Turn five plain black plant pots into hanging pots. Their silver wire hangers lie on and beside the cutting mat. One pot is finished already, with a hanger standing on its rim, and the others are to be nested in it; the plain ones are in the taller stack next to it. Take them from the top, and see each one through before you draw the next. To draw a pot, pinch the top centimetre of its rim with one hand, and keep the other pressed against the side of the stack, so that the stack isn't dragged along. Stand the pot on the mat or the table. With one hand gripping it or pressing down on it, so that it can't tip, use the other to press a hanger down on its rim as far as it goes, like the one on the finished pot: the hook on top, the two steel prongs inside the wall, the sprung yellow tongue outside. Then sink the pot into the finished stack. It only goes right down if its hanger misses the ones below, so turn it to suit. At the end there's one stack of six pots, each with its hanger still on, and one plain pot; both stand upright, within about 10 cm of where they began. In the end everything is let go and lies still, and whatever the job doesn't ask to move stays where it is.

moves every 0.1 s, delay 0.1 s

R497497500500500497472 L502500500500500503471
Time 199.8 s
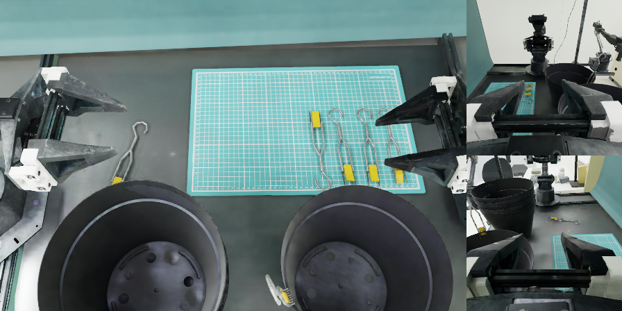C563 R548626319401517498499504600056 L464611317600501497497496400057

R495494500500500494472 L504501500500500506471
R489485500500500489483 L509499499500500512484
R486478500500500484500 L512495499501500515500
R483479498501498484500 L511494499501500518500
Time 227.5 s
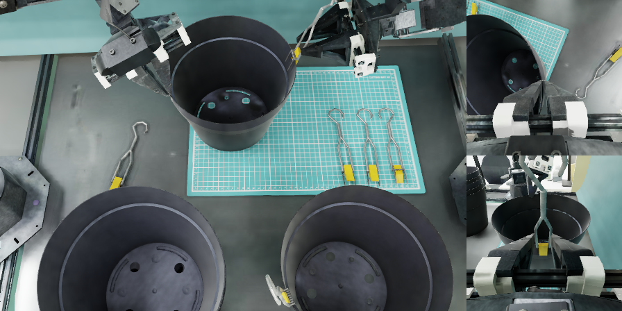C563 R527641374402515486486500599023 L471649356535590476411524461001

R498508497499499496490
R498508497500499494490
R498508497500499493490
R498508497500499494490
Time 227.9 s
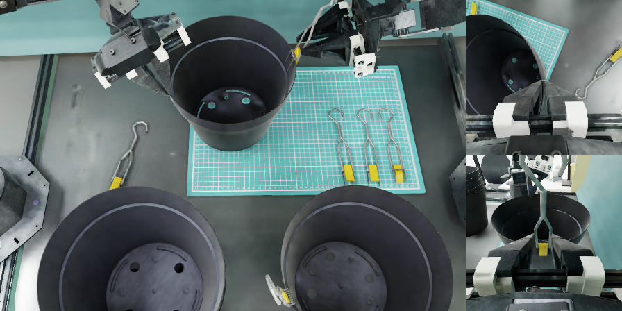C563 R527641374402516486486500599023 L471649356535590476411524461001

R498508497500499496490
R498508497500499497490
R498508497500499497490
R498508497500499497490
R498508497500499497490
R498508497500499497490
R498508497500499497490
R498508497499499497490
R498508497499499497490
R498508497500499497490
R498508497500499497490
R498508497500499497490
R498508497500499497490
R498508497500499497517
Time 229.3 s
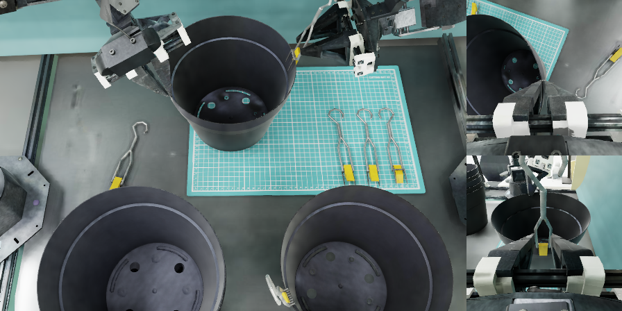C563 R527641374403518486486500599023 L471649356535590476411524461001

R498507497500499497517
R504505498500499497514
R510497500
R518496499501501498500 L500499500500500499528
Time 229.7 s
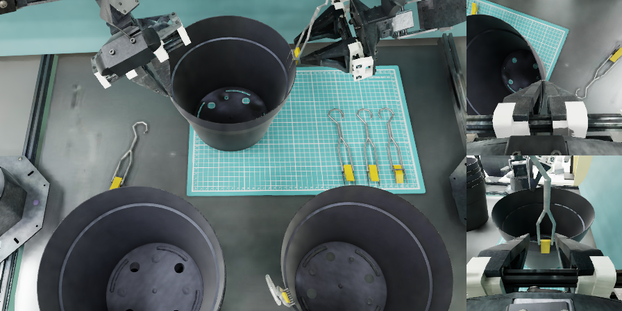C563 R527643373403521485485500599038 L471649356535590476411524461001

R524493499503502498500 L500497500500500499528
R521495490507503496500 L497490497500501499519
R515498482510503494500 L495482493
R506500475511503491500 L491478483501506499500
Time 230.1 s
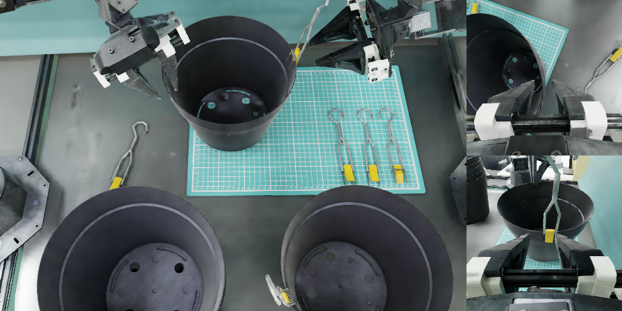C563 R533643371404526488487496599038 L470648356535590476411524461027

R499501472512502490500 L488476474501510499500
R493501473510501489500 L486480466501513499500
R490500477509502489500 L484485460501515500500
R493499487506502493500 L489492472501511500500
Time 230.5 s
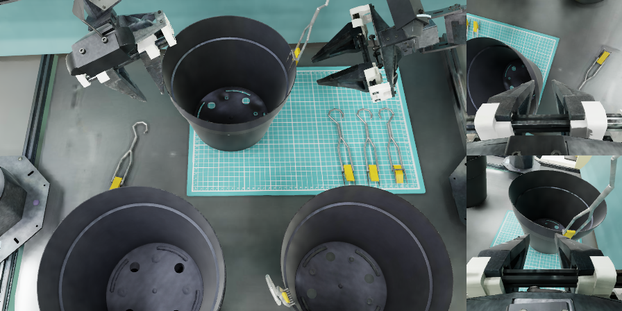C563 R533644363407537494487485598038 L467641350535590474409526469027

R492499489505501493500 L489493473501510501500
R490498489505501491500 L487493470501511501500
R486496487506499490500 L485491466501513501500
R483492488508498491500 L486492466500513501500
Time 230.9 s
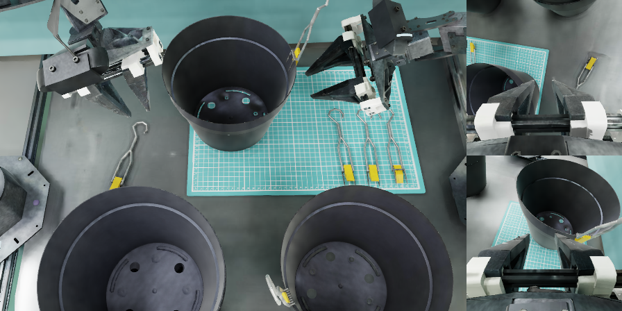C563 R530646356413550497486481597038 L462637339530591471405526483027

R483491492508499491500 L486493468500513501500
R482490492507499491500 L486494468500513501500
R482490493507498492500 L486494469501513501500
R482492494507497491500 L486494470501512501500
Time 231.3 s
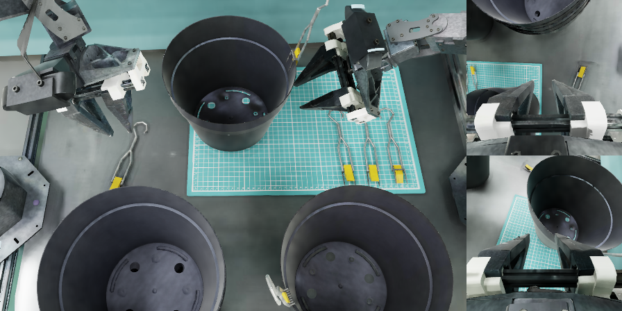C563 R525645351421561498481478596038 L457634329526591467404526497027

R483493496507497491500 L487495472501512502500
R483493497507497491500 L488497473500511502500
R483493497506496491500 L488498475500511502500
R484493497506496491500 L489498476500510502500
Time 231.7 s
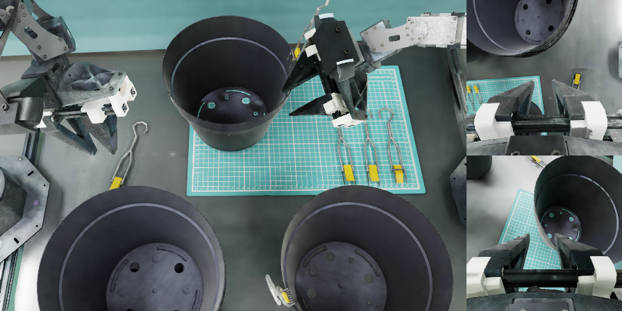C563 R520645348429571498474476594038 L453631320521591465404526510027

R485493498506496491500 L489498477501510502500
R484492498506496491500 L489499477501509502500
R485492499505496491500 L490500479501509502500
R485492500505496491500 L491500481500508503500
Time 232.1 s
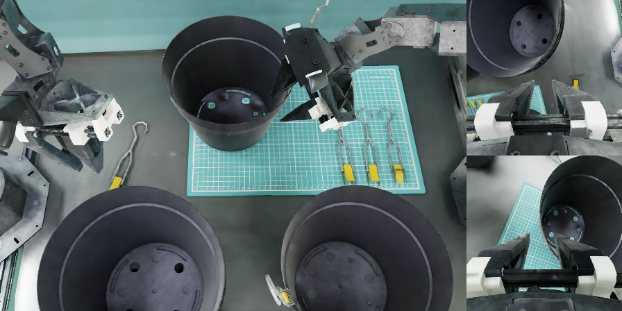C563 R516645346439579498466476591038 L450630313518592465406526520027

R486492500505495490500 L491501482500508503500
R486492500505495489500 L491501482500508502500
R489492501504495490500 L492500482501508502500
R490492502504496492500 L492502483501507503500
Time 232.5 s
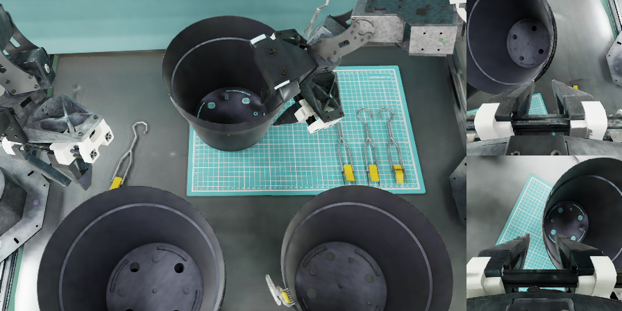C563 R513646344454589498455479587038 L447629306513592464408525530027

R493491503503498496500 L492502484501507503500
R493490503 L493502485500507502500
R495491504 L493502485500507502500
R495491504501502503500 L494502486501507502500
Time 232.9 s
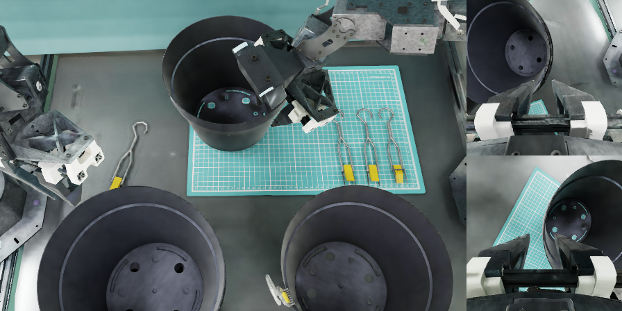C563 R512646344461592498450481585038 L445629302510593464410524537027

R495491504501502503500 L495503490501505502500
R495491504501501503500 L495503491500504502500
R496493503 L496503491500503502500
R497495502 L496503492500503502500
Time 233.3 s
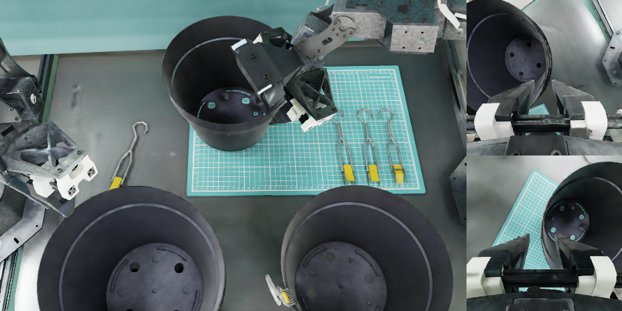C563 R511645344460592498451480585038 L443629298507593464413524543027

R499496502 L496504492500504503500
R499497502 L495504491501504503500
R500498501 L496504492501504503500
L497504493501504502500
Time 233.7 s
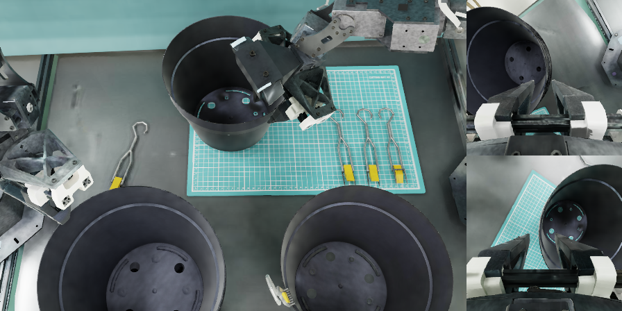C563 R510644344459591499451479585038 L442629296505593464414523546027

L498504495500502502500
L498504496
L499503497
L499503497
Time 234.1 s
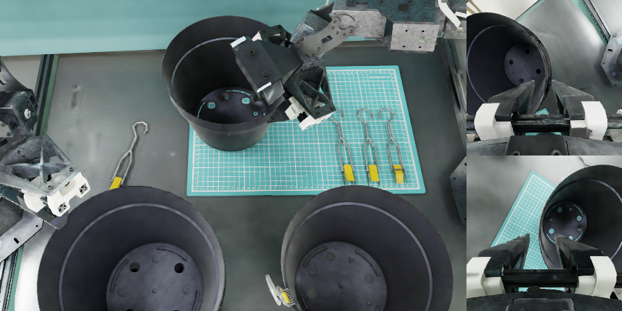C563 R510644344459591499451479585038 L442629295504593464415523548027

L499503497
L499503497
L499503498
L500502499
L500502499
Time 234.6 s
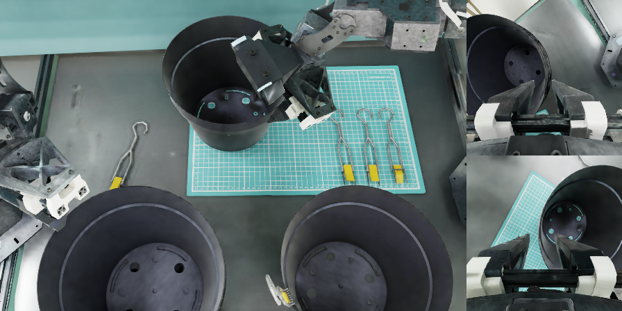C563 R510644344458591499451479585038 L441629294504593464415522549027

hold
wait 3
R500504498
R499508497
R499515498
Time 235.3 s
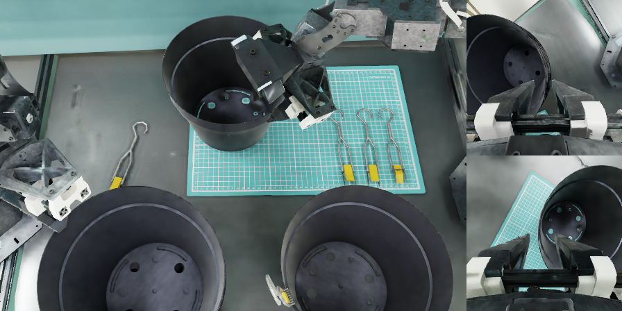C563 R510643345458591499452479585038 L441630294503593464415521548027

R499521498
R500519498
R501516498
R502513497
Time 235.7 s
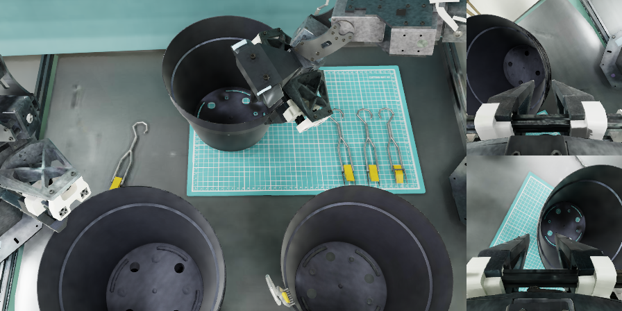C563 R509646345456590499452477585038 L441630294503593464415521548027

R501512497
R501512497
R502512497
R501508497
